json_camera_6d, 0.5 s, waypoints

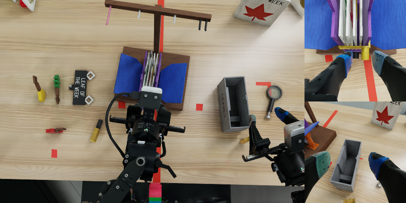R 242 26 642, -25 -79 55, 96 -26 7, 51. L -3 6 724, 9 -53 84, 99 15 -1, 28. Camera 822, 0 -22 -98
{"right": {"position": [0.242, 0.026, 0.642], "rotation": [-0.087, -0.551, -0.830, 0.963, -0.259, 0.071], "gripper": 0.051}, "left": {"position": [-0.003, 0.006, 0.724], "rotation": [0.119, -0.833, -0.541, 0.989, 0.149, -0.012], "gripper": 0.028}}

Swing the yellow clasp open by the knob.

{"right": {"position": [0.242, 0.026, 0.642], "rotation": [-0.083, -0.550, -0.831, 0.964, -0.254, 0.072], "gripper": 0.052}, "left": {"position": [-0.001, 0.008, 0.725], "rotation": [0.113, -0.839, -0.532, 0.987, 0.154, -0.034], "gripper": 0.000}}
